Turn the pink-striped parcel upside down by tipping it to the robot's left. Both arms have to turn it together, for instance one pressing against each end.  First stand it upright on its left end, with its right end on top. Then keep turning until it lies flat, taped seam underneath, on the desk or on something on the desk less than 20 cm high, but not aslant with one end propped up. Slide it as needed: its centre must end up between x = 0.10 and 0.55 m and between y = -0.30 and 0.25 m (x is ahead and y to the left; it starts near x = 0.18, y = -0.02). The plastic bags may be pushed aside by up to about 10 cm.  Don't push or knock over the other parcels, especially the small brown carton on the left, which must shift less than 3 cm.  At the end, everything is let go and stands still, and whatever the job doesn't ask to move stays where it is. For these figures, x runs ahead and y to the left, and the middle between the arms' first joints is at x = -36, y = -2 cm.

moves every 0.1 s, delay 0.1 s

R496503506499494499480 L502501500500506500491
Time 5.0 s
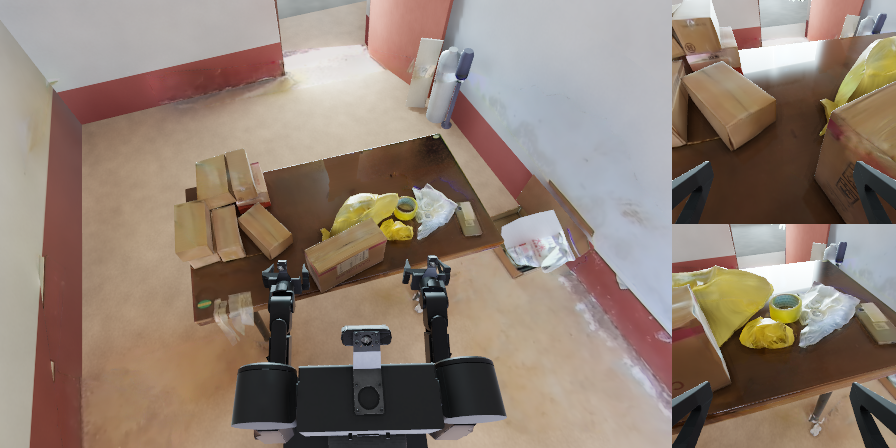C557 R564779390499536593600502501099e577791275 L453782390501538592600500499099e441791273

R493505512498488498480 L503503499499511500491
R494510520497484496469 L499506499499514502486
R493510527498482496482 L498508499499515503492
R489513532498482496470 L498512500498515503486
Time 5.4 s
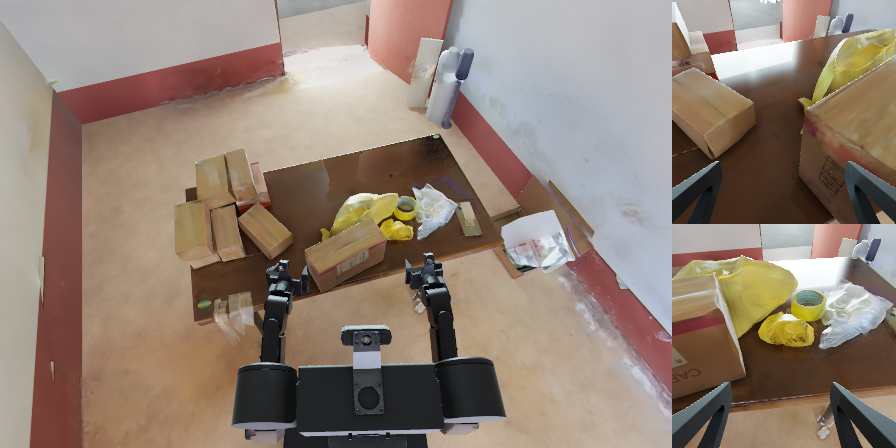C557 R560781394481538590598501519064e584790279 L457782389518537591598499481083e434789273

R488517533497482496481 L500511501498516502491
R487519534496483497469 L499511502498515502486
R489519535496484497482 L500511501498515502491
R495514525497490497490 L499510501498509501495
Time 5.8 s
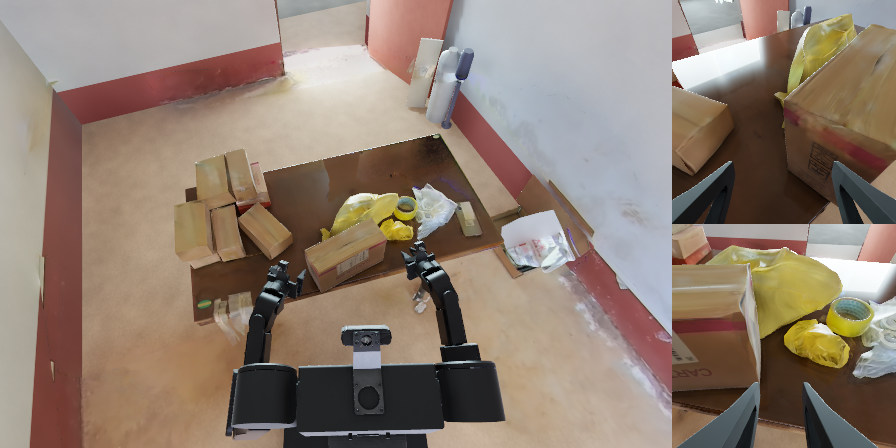C557 R552786405459541581589499545024e593785293 L460784389538538584591500459065e422785275

R495515525497490497481 L499510502498509501491
R489516526497485497481 L504509500498513500491
R495513525497490497492 L498508502498509502495
R499510526498491497500 L495509503499509502500
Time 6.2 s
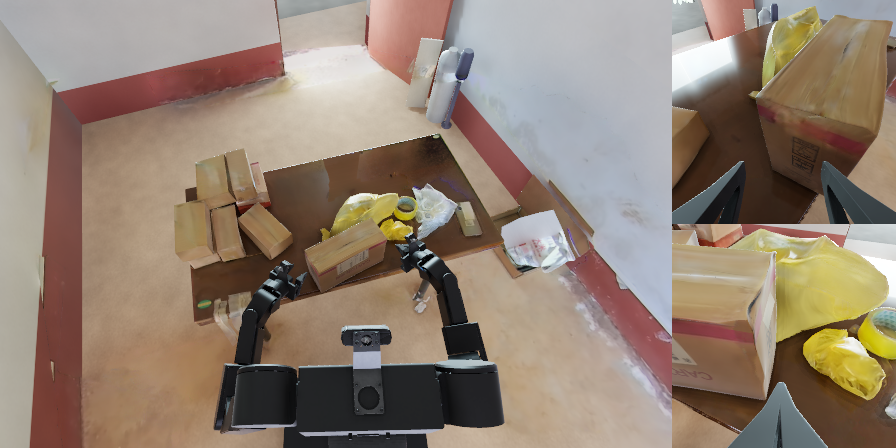C557 R546792414446545571579498561000e596780306 L462786388551539577583500445053e415782279

R493514523497486497500 L503509500499513501500
R497515521496490497500 L498509502498509502500
R501508522497492498500 L495507503498508501500
R498510517497489498500 L499507500498510500500
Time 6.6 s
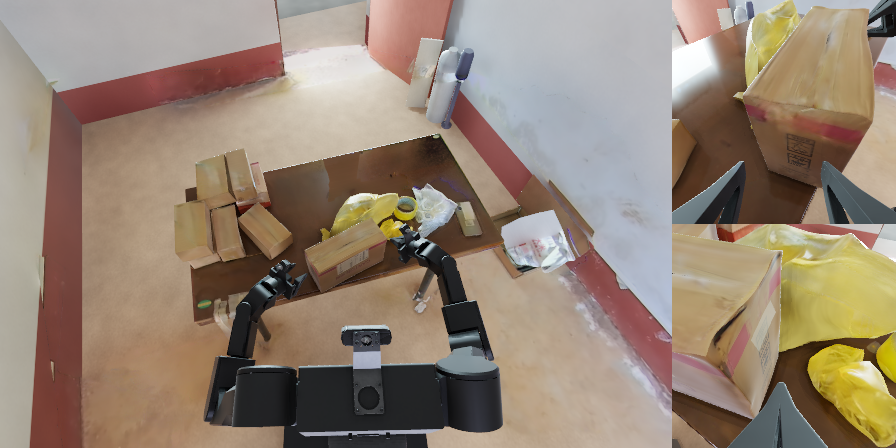C557 R542795420436547561568498573000e598773320 L464788388562539568574501433053e410778283

R499512519496490497500 L497509502498509502500
R502508518498491497500 L495507503498508502500
R501508513498491497500 L497506501498508501500
R502509511497493497500 L496505502499507501500
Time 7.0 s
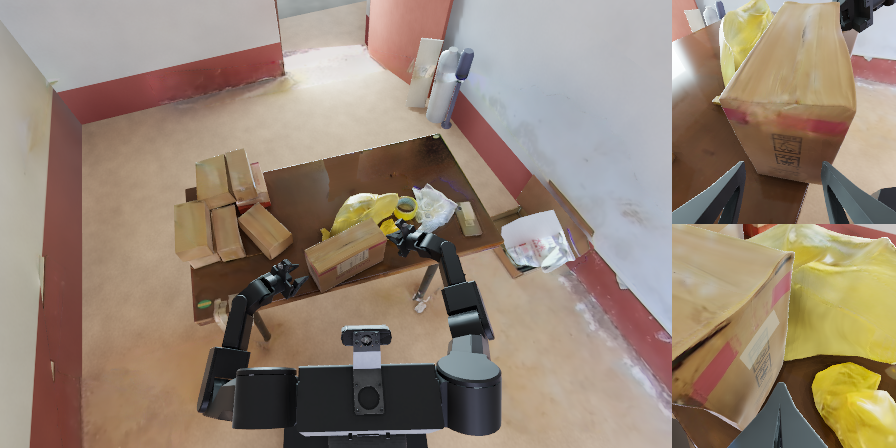C557 R539798425428549548555498584000e598765332 L465789387571540558563501422053e406775288

R501506510497494498500 L495505502498506501500
R502503508498496498500 L495504502498504501500
R499503508498495498500 L495504502499504501500
R495503507498491499500 L496505501499507500500
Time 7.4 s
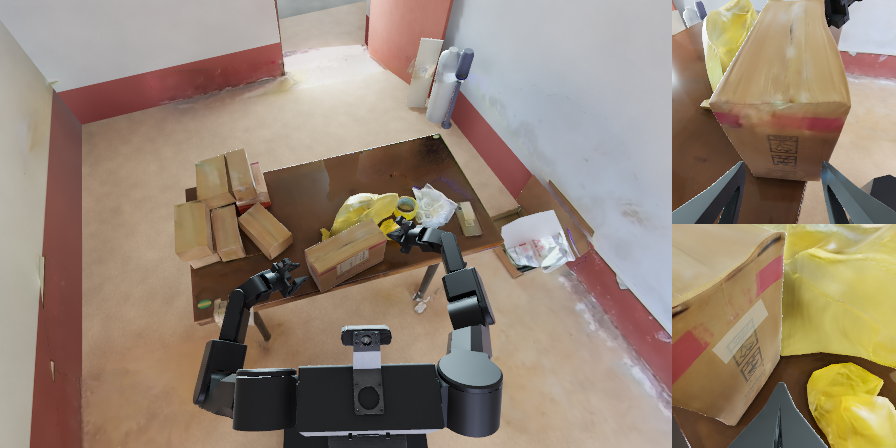C557 R540800428425552540546499589000e596755341 L466790387576541550555501416053e403772293

R496502510498491498500 L496505502498508501500
R500499510498496498500 L493504504498503501500
R502501505 L493503503
R501503500 L495503500
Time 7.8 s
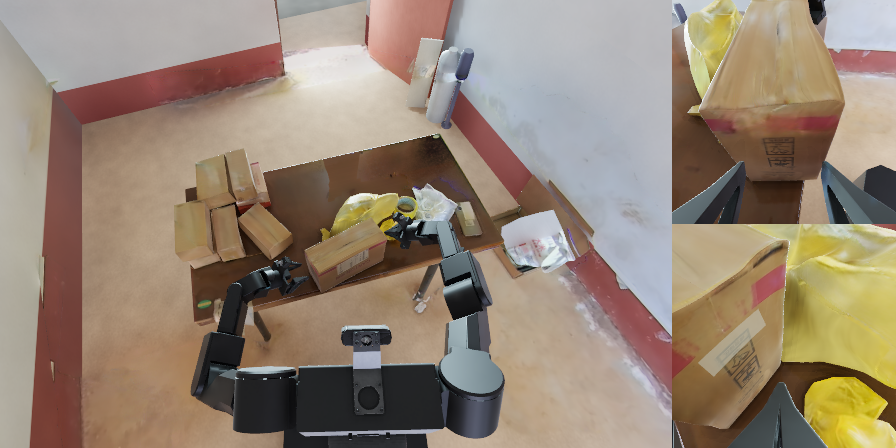C557 R539800430422554533539500592000e594748348 L466790388580541544548501412053e402770297

R499503499 L495503500
R499502499 L495503500
L496503500
L498502500
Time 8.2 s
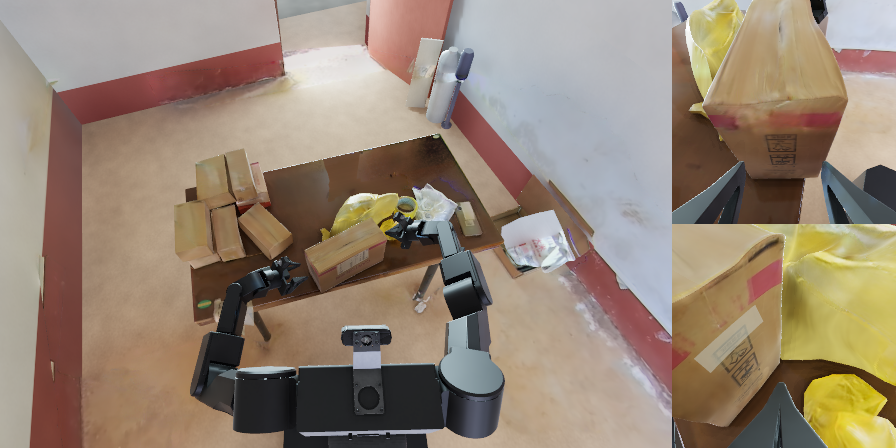C557 R539800430423554533539500592000e594748349 L465791388579542545549500413053e402770297

hold
hold
hold
hold
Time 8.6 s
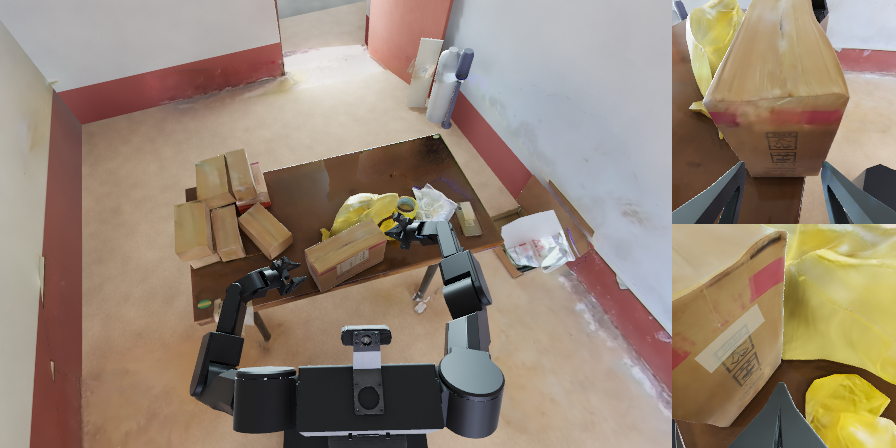C557 R539801430423554532539500592000e593748348 L465791388579542544549500413053e402770297

hold
R490500496 L507500504
R481500491 L515500509
R472498488502498502500 L522500512
R471500486502498502500 L527497514
R478497491 L524499510
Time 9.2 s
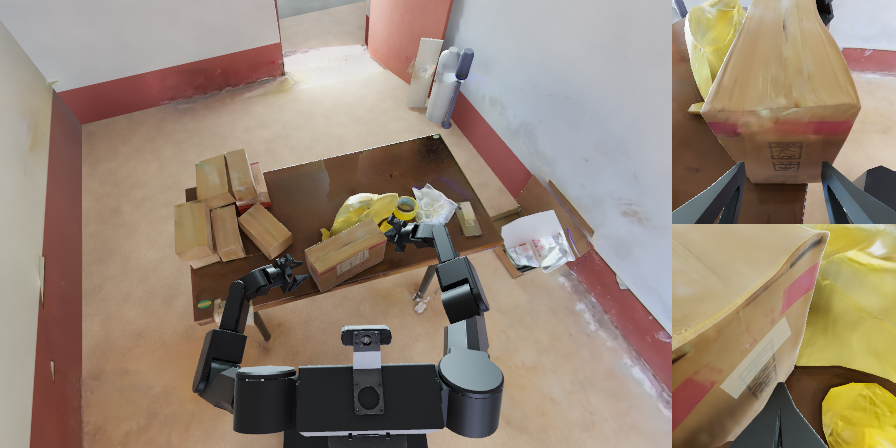C557 R533802427424556531538501592000e592753346 L468791391579542544549500413053e403770299

R484494493502499502500 L518501508
R486495494501499503500 L514501506
R485495494501498503500 L515500505
R490490492501499503500 L518497504501502499500
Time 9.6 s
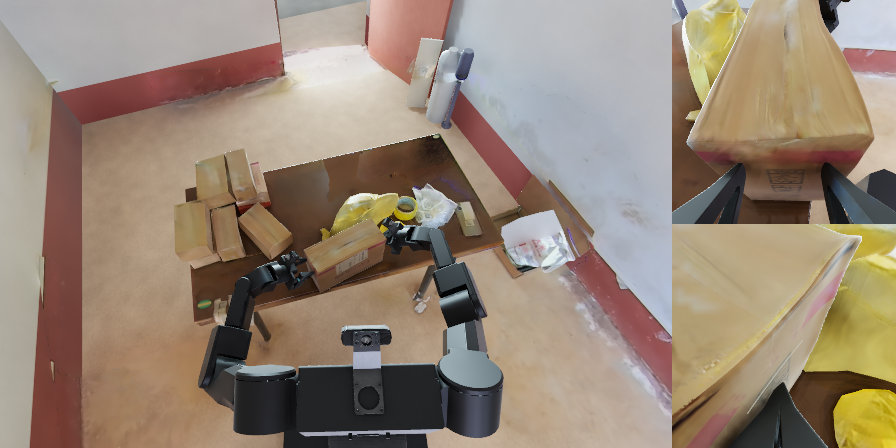C557 R531802426425557533540500592000e592757342 L471791393579543545550500413053e406771302

R494485492501500503500 L520494504501504499500
R505478490503503504500 L527492506501507499500
R512471491504505503500 L534490509501509498500
R520470491505506503500 L541490512501510497500
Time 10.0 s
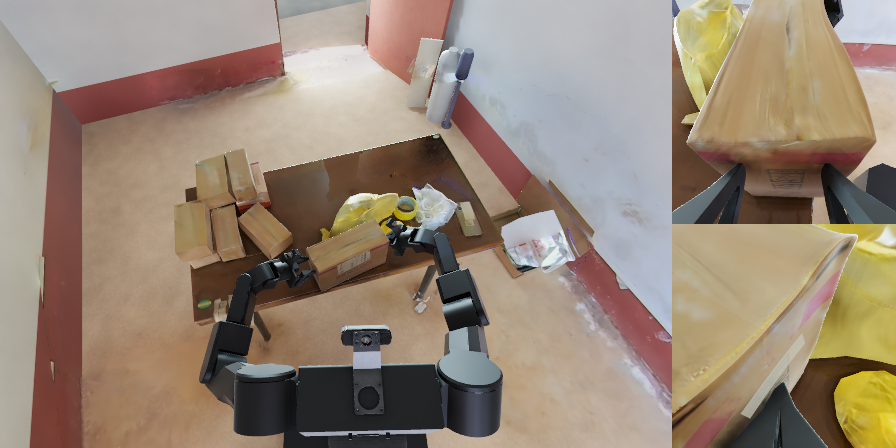C557 R535801423427559536546502589000e595761338 L473791394579545541545501411053e407770306

R523473493505506503500 L545491514501510497500
R516479494504503503500 L539491512501508497500
R517482494504503503500 L540492512502508497500
R519482495503504503500 L543493512502509497500
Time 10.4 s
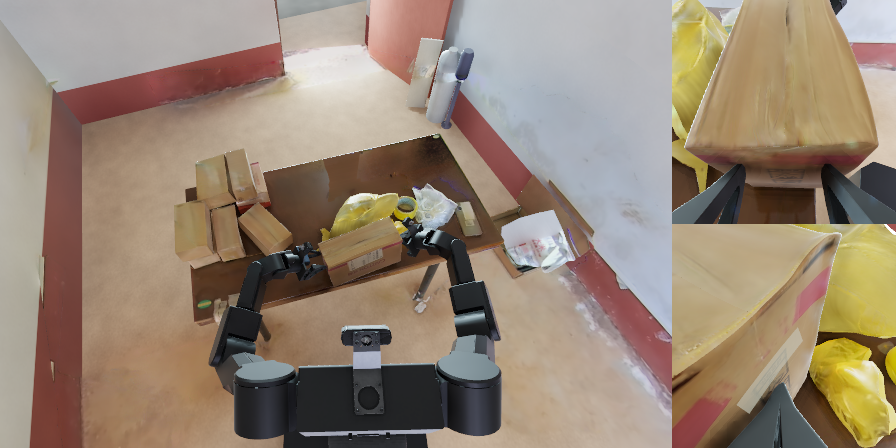C557 R547795422431557545555501584000e602764329 L483791399583545532536499407053e412769316

R522483494503504502500 L546490513502509497500
R525482497503503501500 L549491512501507498500
R524480498503502502500 L550491512501506497500
R525481500503502502500 L551491511502507497500
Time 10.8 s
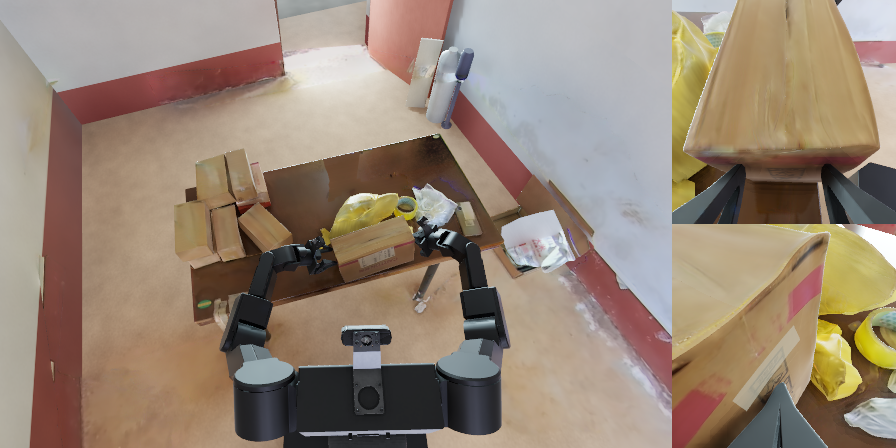C557 R560791421435557550561501579000e608763324 L493792403586545525529499404053e419767326

R526482502503501501500 L553489510502505497500
R526483504 L554489509502503497500
R525483507 L554489507502503497500
R525475512503499502500 L557489505502504497500
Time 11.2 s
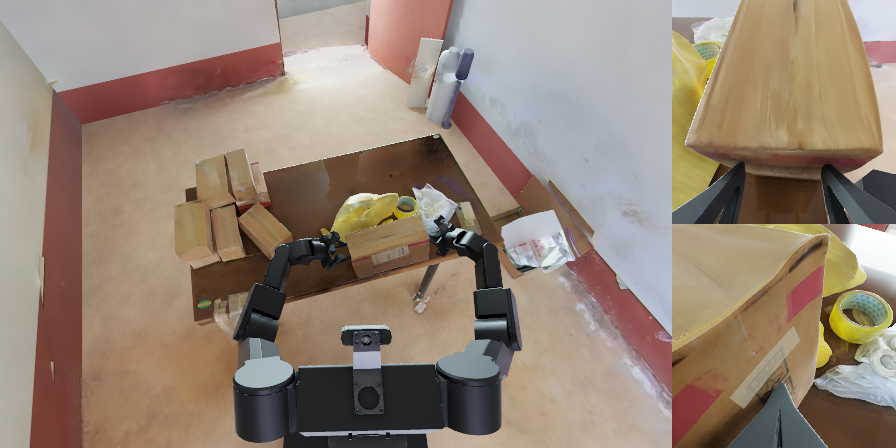C557 R574789421436558551564501577000e614759323 L506792408586545523526499403053e428766333

R524472513503498502500 L557490505502504497500
R520476511503498502500 L553489504502503497500
R521478511 L554488504501503497500
R523479509 L554488505502503497500
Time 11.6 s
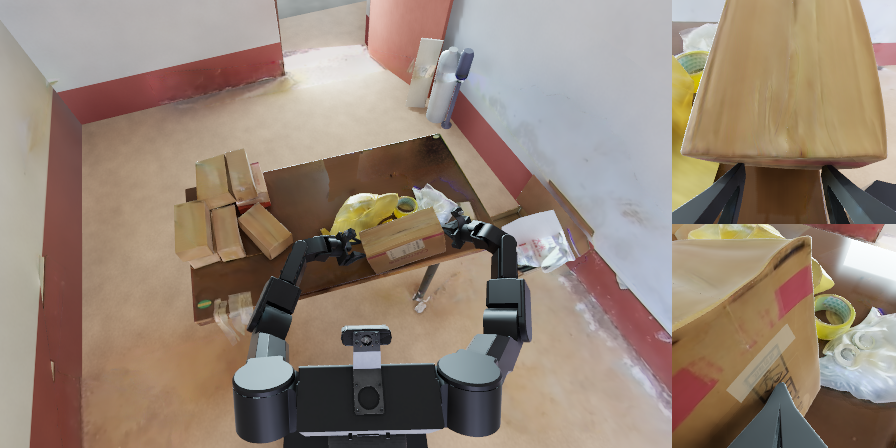C557 R585782424435555552563501577000e618751326 L519794411586545522526498403053e437765338

R515482508 L546487504502503497500
R512480507 L545487501502503497500
R510479505 L543489503502503497500
R506474505 L542490504503503498500
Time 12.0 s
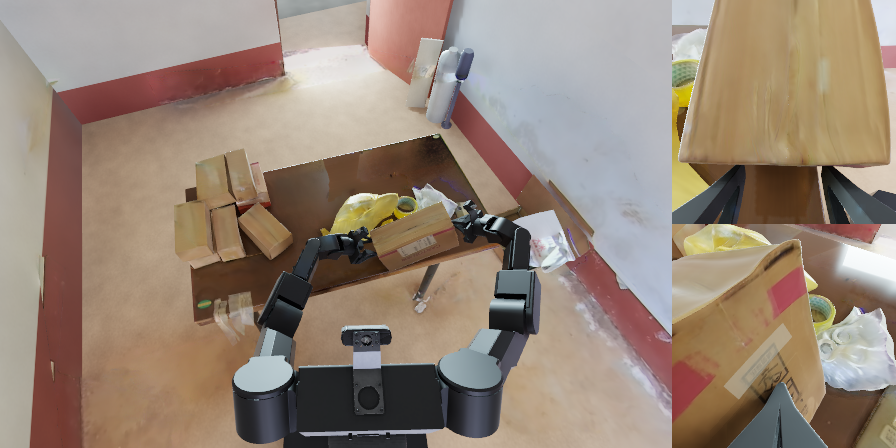C557 R594777426435556552563501577000e621745329 L529795413587545522525498403053e445764342

R500469505 L540490501502503497500
R484472501503498500500 L526494497502503497500
R471472499503498500500 L516497496502503498500
R460476494504496500500 L506501494502503498500
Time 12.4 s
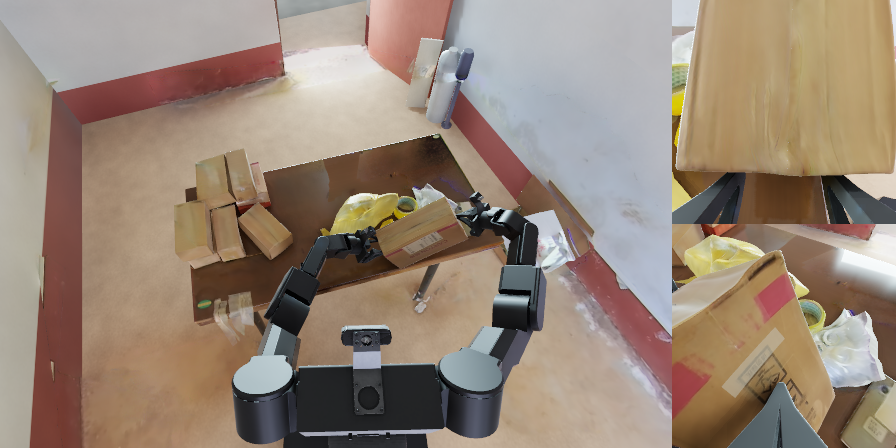C557 R596767428437556553565502576000e622742330 L534797414587545522525498403053e449761345

R454485490503496500500e496517491 L497504494502502498500
R455489490502496501500e495515493 L493505494
R453492488502494499500 L490508494
R453497488501496499500 L488510494
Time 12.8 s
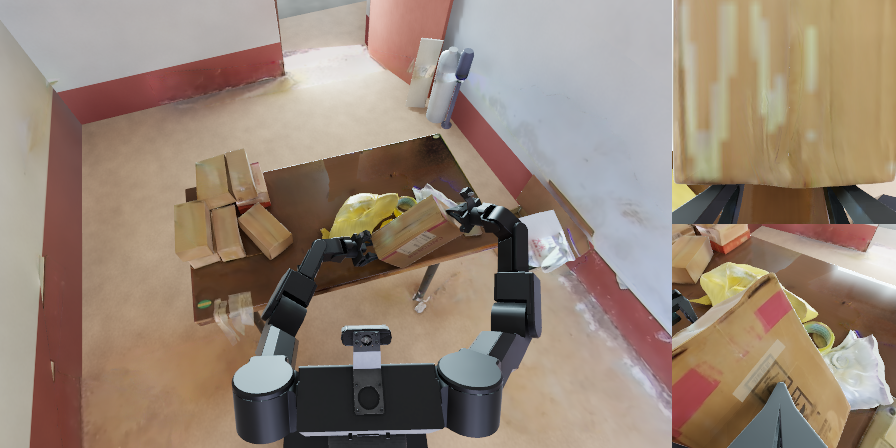C557 R584759426436554555565500576000e621747327 L531801413588543521525498403053e447762344

R454499487500496500500 L488510494
R450500485500495500500 L487512495
R452502485499496500500 L488513494
R456504485499496500500 L490512494
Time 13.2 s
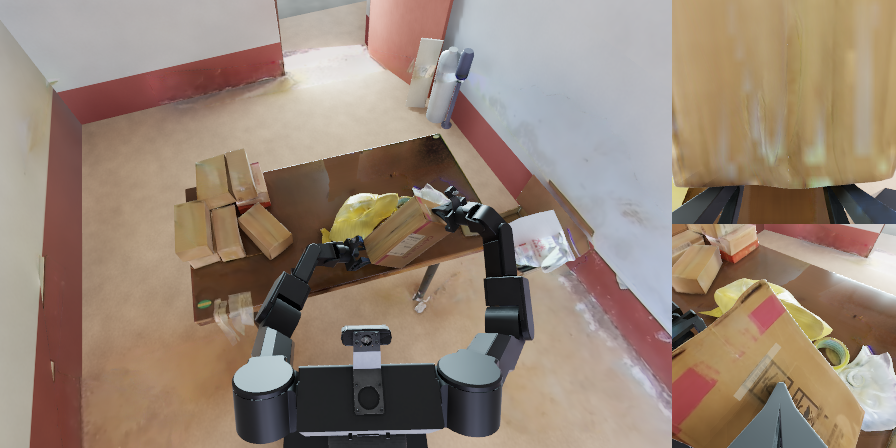C557 R571754424436554555565499576000e618751327 L524806411588542521524499403053e443763342

R456507485499496500500 L491514496
R457509485498497499500 L491516497
R463510486498498499500 L494512498
R463511486498497499500 L494514499
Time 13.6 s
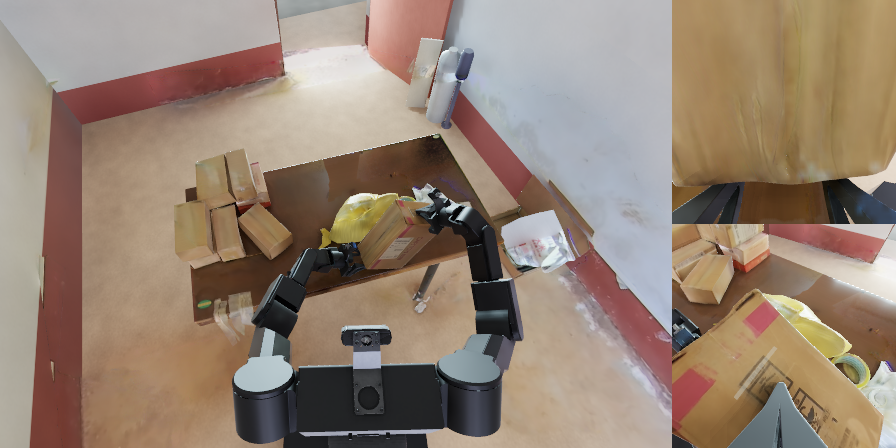C557 R557751420434552555564499577000e613756328 L520813408589542520523499403053e441763341

R464512486497498499500 L495516500
R464511486497498499500 L495517500
R467509487 L495516500
R475503489 L493509498
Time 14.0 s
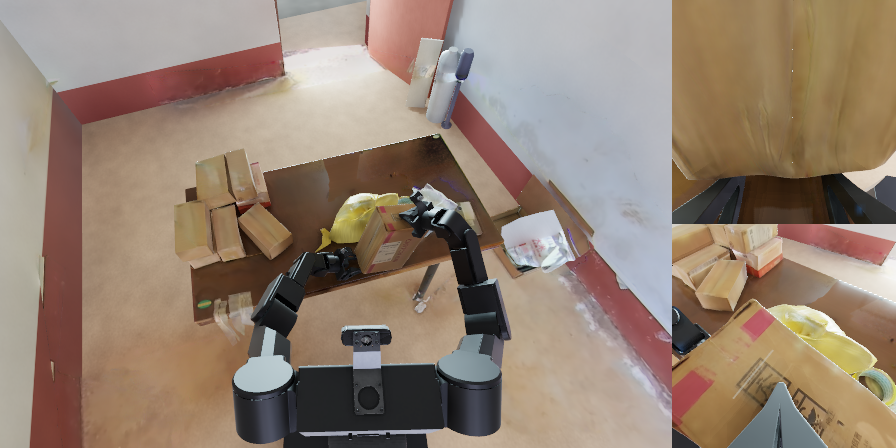C557 R543751417433552553562500578000e607760329 L516820408589541521523499403053e441762342

R479497491 L490502498
R494486495501497499500 L489497498
R509480499502494500500 L483497498
R528477508502495500500 L484497496
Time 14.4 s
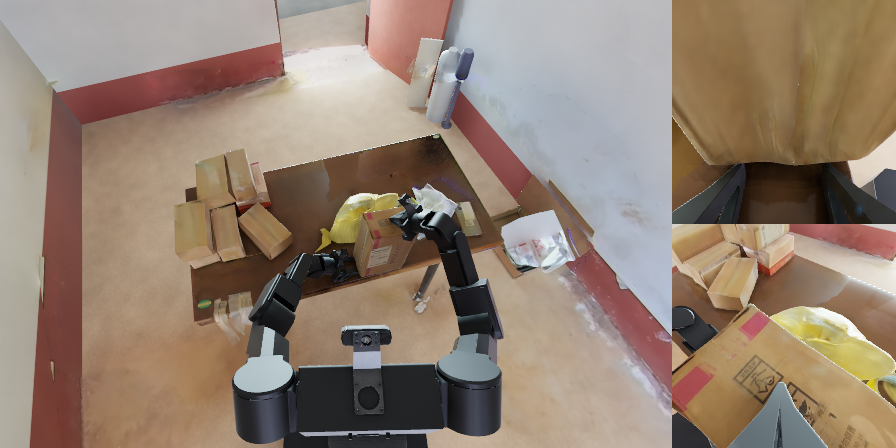C557 R536750413431554548559502581000e604761331 L511822408588543521523499403053e439762342

R542478516501497498500 L486497494
R543489517500497498500 L485494494
R540497517500497499500 L482491494
R534511515499497500500e516479503 L484479496
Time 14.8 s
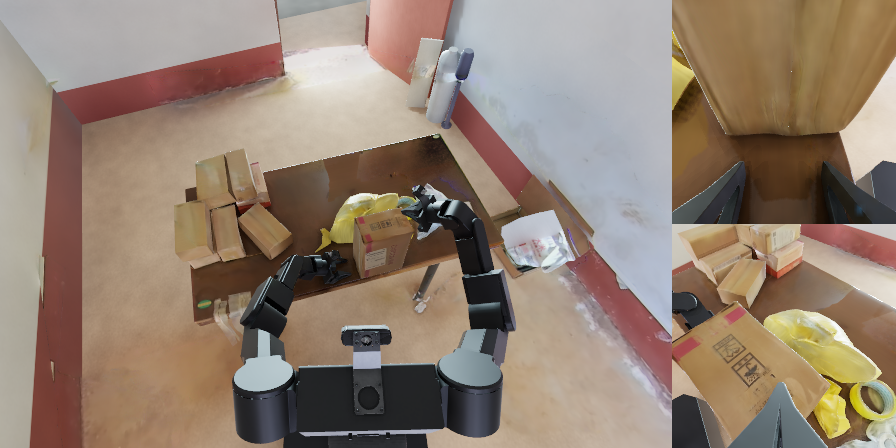C557 R547745417427554542550500587000e610753334 L503822406588543520523499403053e432762339

R529520513499497499500e512483503 L488468497
R523526509498497498500 L496457500504501498500
R517526508498499499500 L500454500504501498500
R512521507499499499500 L502460500504501498500
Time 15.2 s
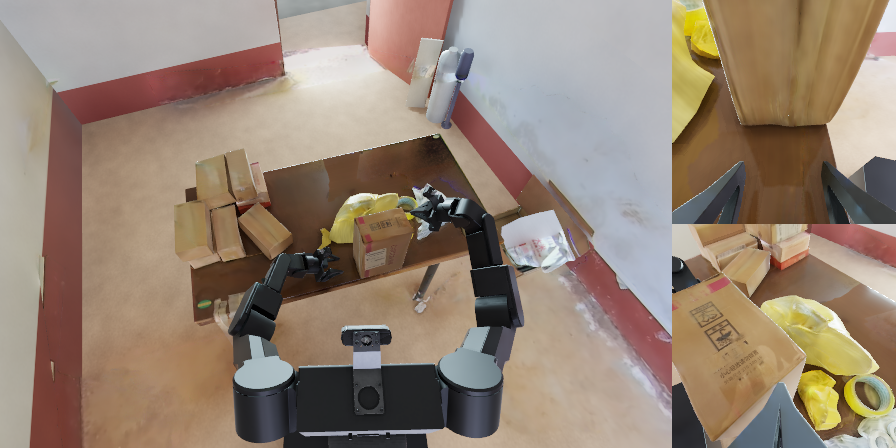C557 R555753420424554537544500590000e613748335 L497812404587544521524498403053e425764334

R508519505 L503461500503501498500
R505520504500499500500 L503460499
R501520502 L503458501504500499500
R501520502499499501500 L504457501504500499500
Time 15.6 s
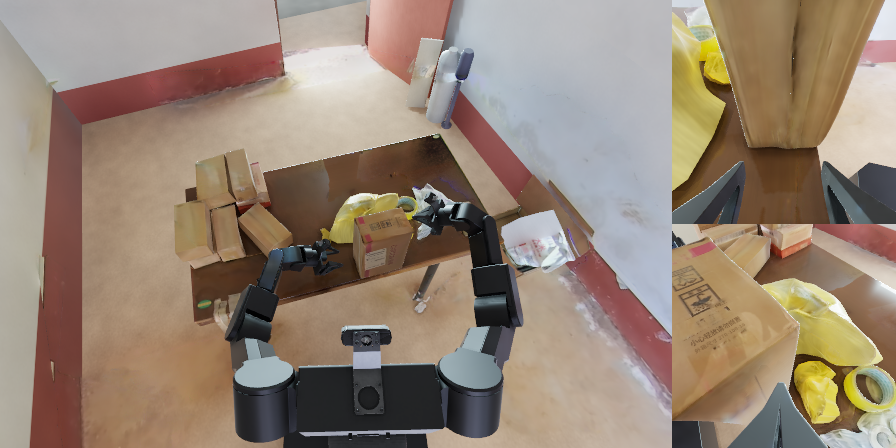C557 R557763422424555535541499591000e612749335 L497796405588544521524498403053e421765331

R502517501 L505457500503500499500e492495500
R503518502 L506458501503500499500e493493502
R502515500499500501500 L505462500503502501500
R501514499 L508461502504501500500
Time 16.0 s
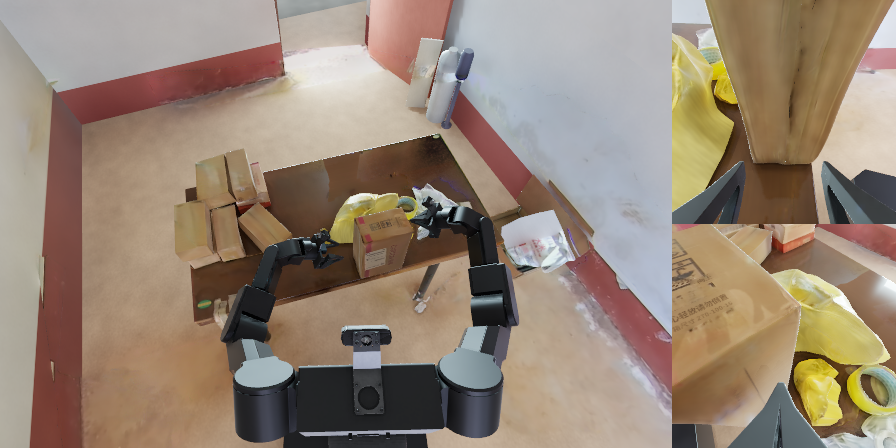C557 R557767422423554534539499592000e610750336 L497785405588543522526496403053e419764330

R502511500 L508465502504501500500
R502508499 L506472499503502500500
R502506499 L504480500
R502507499 L504481501
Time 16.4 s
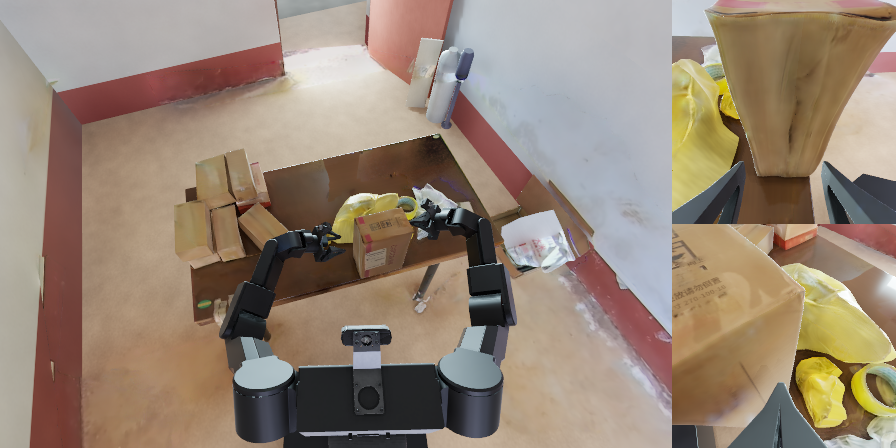C557 R556770422423555533539499592000e609750336 L499775406588543522526497403053e419762332

R502506499 L504483500
R501505499 L504484500
R502506498 L504485499
R502506498e504498498 L504486499
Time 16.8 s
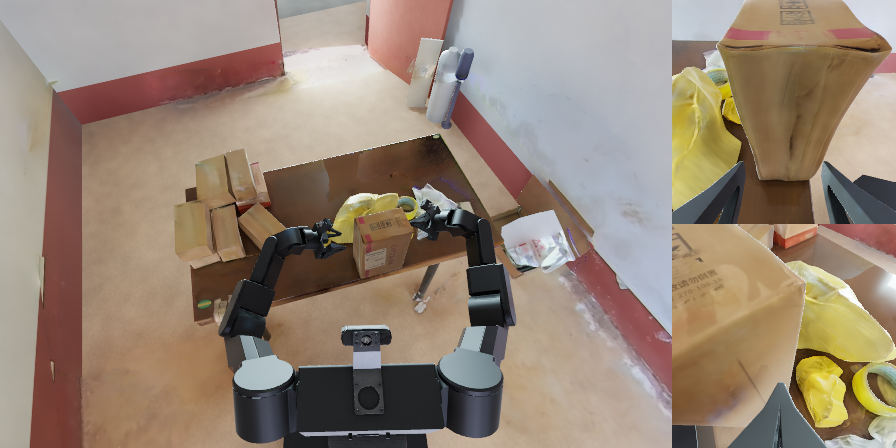C557 R556772422423555533539499592000e609751336 L499771406588543522526498403053e418760333

R502506498e504497499 L504485499
R504507497 L504485500
R508502499 L503488500
R508502499 L503491499
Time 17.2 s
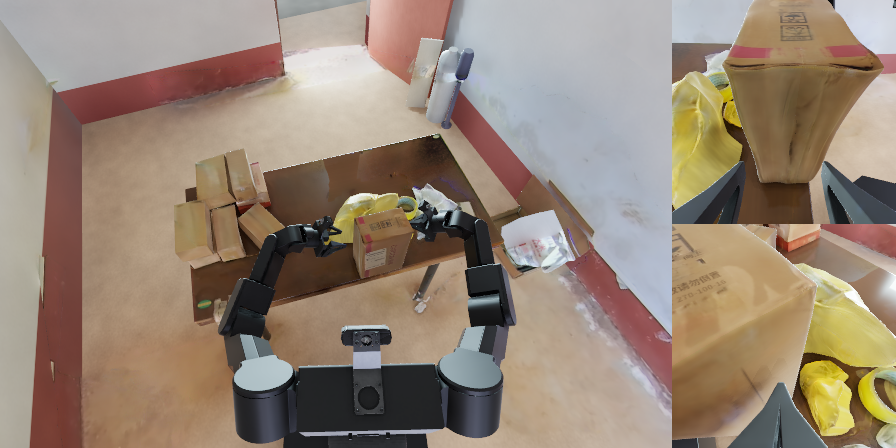C557 R554773422422553532538500592000e609751336 L500768406588543522525498403053e418760334

R508502499 L503494498
R507502499 L503494498
R506502499 L503494498
R502502499 L503494498
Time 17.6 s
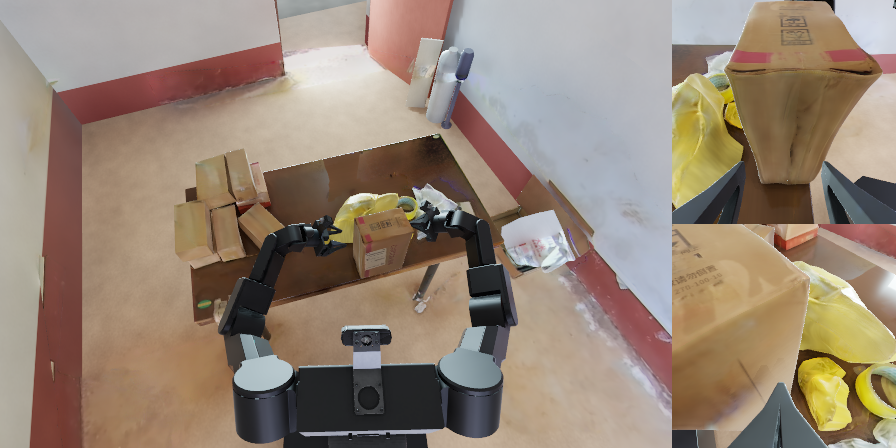C557 R556773422422554533539500592000e610750336 L500768406588543522525498403053e418759334

R501502499 L502496499
L501497500
hold
hold
